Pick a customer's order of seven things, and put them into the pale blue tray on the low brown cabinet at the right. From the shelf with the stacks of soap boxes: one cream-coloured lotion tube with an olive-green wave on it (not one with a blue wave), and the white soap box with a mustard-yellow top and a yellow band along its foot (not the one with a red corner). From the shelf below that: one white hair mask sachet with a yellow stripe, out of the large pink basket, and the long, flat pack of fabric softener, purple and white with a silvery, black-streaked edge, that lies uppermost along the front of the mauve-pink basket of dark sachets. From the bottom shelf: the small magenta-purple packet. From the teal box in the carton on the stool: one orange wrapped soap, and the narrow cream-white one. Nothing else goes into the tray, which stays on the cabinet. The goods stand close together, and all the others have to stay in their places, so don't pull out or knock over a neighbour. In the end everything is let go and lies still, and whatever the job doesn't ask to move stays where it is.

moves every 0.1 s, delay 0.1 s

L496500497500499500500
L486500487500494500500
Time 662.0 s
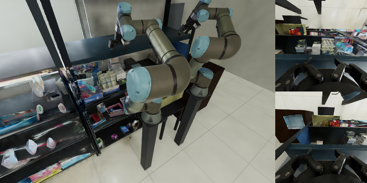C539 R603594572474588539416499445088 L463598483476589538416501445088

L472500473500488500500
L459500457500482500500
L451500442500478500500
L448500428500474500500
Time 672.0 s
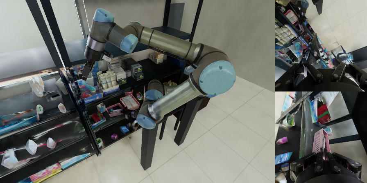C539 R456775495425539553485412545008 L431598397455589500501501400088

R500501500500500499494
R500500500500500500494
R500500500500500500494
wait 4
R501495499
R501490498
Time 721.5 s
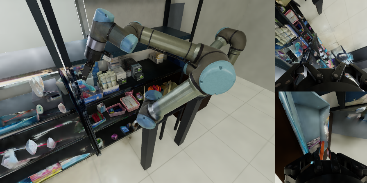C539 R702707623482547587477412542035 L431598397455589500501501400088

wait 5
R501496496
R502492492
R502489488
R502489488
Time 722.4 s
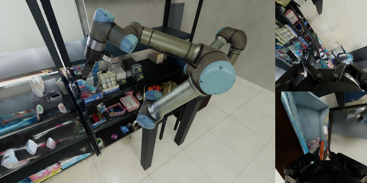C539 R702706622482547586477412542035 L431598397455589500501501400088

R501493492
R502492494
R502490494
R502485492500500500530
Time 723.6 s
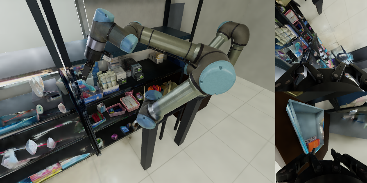C539 R704695616482547587477413542065 L431598397455589500501501400088

hold
R492500499498498498500
R470498497494493491500
R441497490488486481500
R415497478484478473500
R403500462481473468500
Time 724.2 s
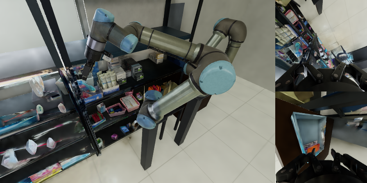C539 R690694613481557580460421547065 L431598397455589500501501400088

R402503447481470467500
R413506438483470469500
R432507440486473475500
R458506457491482484500
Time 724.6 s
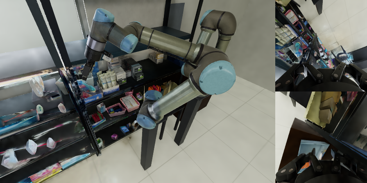C539 R657696594483580557419456538065 L431598397455589500501501400088

R482503480496492492500
R496501495
hold
hold
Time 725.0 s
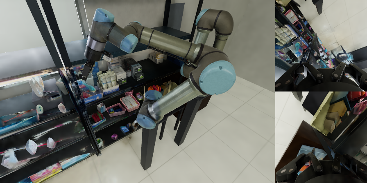C539 R650697587486585551411467531065 L431598397455589500501501400088

hold
R496499501500498500500
R483495505502494499500
R464489510505488498500
R444482514508483497500
R426477512510478497500
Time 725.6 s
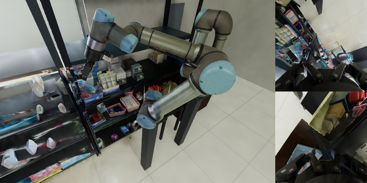C539 R642694589482583552408467521065 L431598397455589500501501400088

R410472508512473497500
R398468499514470497500
R389465488516468498500
R385463474516467499500
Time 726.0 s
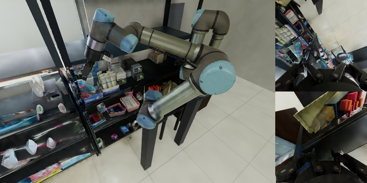C539 R609684590467576556406470484065 L431598397455589500501501400088

R387463461515467501500
R393463450515468502500
R404466444514470504500
R418469441512473504500
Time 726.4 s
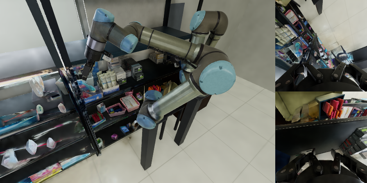C539 R569671576444565551421476443065 L431598397455589500501501400088

R435475444509477503500
R453479454507483503500
R472487471505489502500
R488494487502495501500
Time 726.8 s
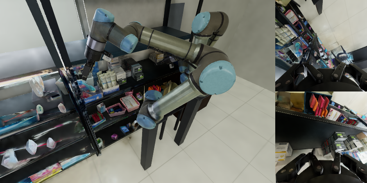C539 R547663557429557541440481422065 L431598397455589500501501400088

R497499497
hold
hold
hold
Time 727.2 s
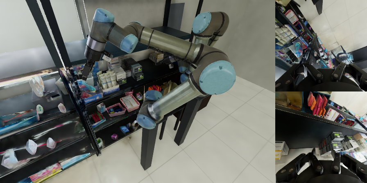C539 R545662555427556539443482420065 L431598397455589500501501400088

R493497500501498501500
R475492499503494502500
R449485496506486504500
R422480488508480506500
R400479474510474509500
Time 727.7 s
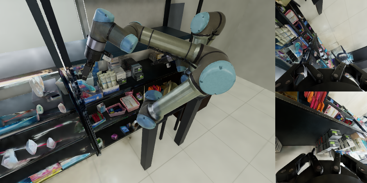C539 R534658554422552534452484414065 L431598397455589500501501400088

R385482454510471511500
R380488433510469512500
R384494414509469512500
R398500402508470512500
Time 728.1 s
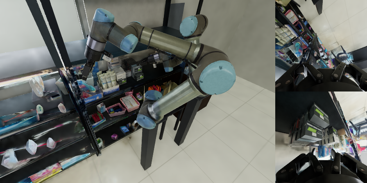C539 R493652536408538508488492401065 L431598397455589500501501400088

R418504401506474511500
R441506414504479509500
R465505442502487506500
R485503473500494503500
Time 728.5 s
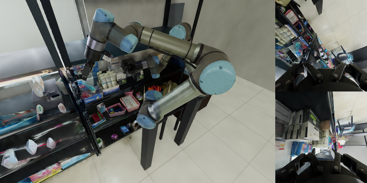C539 R465653503405526481519500402065 L431598397455589500501501400088

R497502493
hold
hold
hold
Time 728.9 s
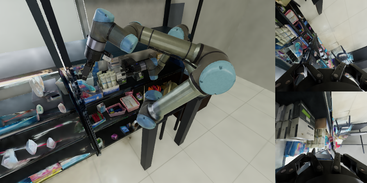C539 R463654499405524478522500403065 L431598397455589500501501400088

hold
R494502500
R488503500
R484504499
R484505499
R484505499
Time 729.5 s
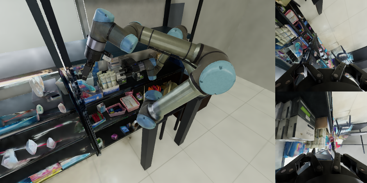C539 R459655499405524478522500403065 L431598397455589500501501400088

R484505499
R484505498
R484505498
R485505497
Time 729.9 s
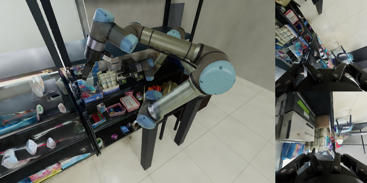C539 R453656499405524478522500403065 L431598397455589500501501400088

R486504497
R488504497
R489503497
R491503497
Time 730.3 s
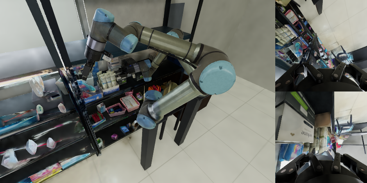C539 R448657498405524478522500403065 L431598397455589500501501400088

R492502497
R496502499
R498501499
R500501500500501499460
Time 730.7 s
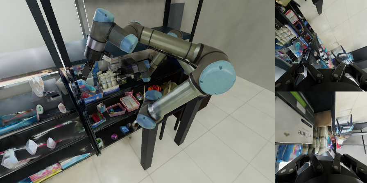C539 R446658497405524478522500403065 L431598397455589500501501400088

R500500500500501499460
R500500500500500499460
R500499499500500500460
R500499499500500500470
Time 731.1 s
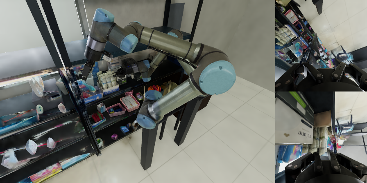C539 R446658497405525479522499402027 L431598397455589500501501400088

R500499501500500500479
R500500500500500500493
R500500500500500500493
R500500500500500500493
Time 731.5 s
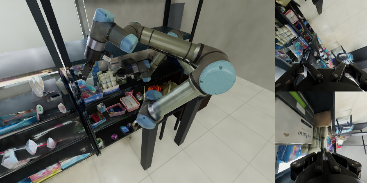C539 R446658497405524479522499402008 L431598397455589500501501400088

hold
hold
hold
hold
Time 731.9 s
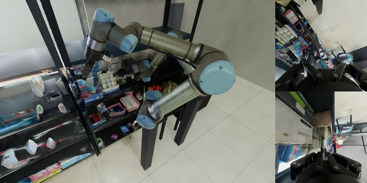C539 R446658497406525478522499403008 L431598397455589500501501400088

R501494501
R501488500
R502484499
R502484499
R502485498
